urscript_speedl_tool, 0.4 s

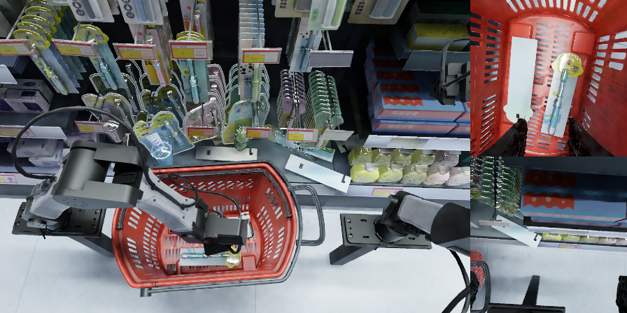R 428 486 381, 2 88 48, 100 -2 -1, 94. L -20 913 208, 24 96 15, 21 10 -97, 32. Camera 1222, 1 90 44, 100 -2 0

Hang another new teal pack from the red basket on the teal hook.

speedl(in_tool([0.000, 0.000, 0.000, 0.00, 0.00, 0.00]), a=5) # right
rq_move(0) # right
speedl(in_tool([-0.034, 0.009, 0.110, -0.13, -0.11, 0.10]), a=5) # left
rq_move(167) # left
